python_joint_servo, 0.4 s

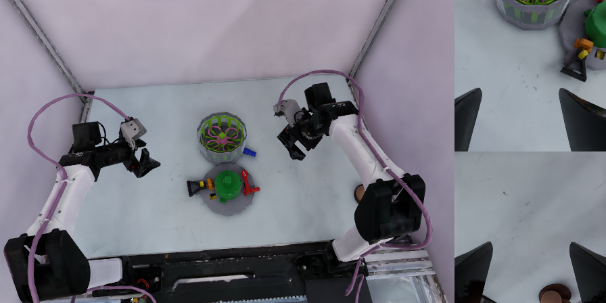R joints 8 94 80 -56 -13 -37, 346 -247 154, 32 25 -91, 71 -70 5, 80. L joints 5 81 58 -29 49 44, 344 225 177, 48 -72 -50, -83 -55 -1, 83. Camera -91 5 923, 49 -2 -87, -7 -100 -1
right.servo_j([0.138, 1.632, 1.401, -0.982, -0.222, -0.645])
right.gripper.move(0.080)
left.servo_j([0.085, 1.409, 1.008, -0.499, 0.856, 0.768])
left.gripper.move(0.083)

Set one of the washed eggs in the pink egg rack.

right.servo_j([-0.029, 1.557, 1.329, -1.114, -0.281, -0.881])
right.gripper.move(0.081)
